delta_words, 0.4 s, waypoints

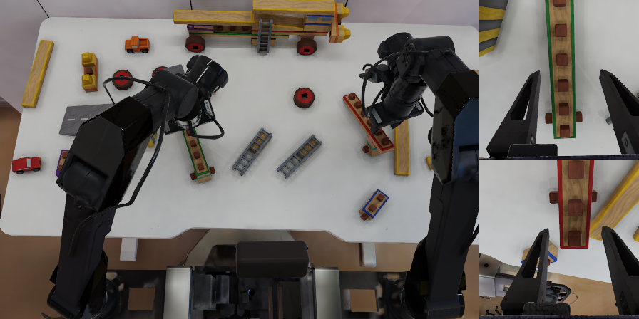R 324 847 360, 2 99 -11, 94 1 33, 47. L -109 849 374, -7 96 25, 95 -1 31, 53. Camera 954, 0 95 32, 100 0 0

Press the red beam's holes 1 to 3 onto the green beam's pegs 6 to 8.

L left 24 down 2 away 65 tipaway 5 ccw 1 tipleft 2 open 1
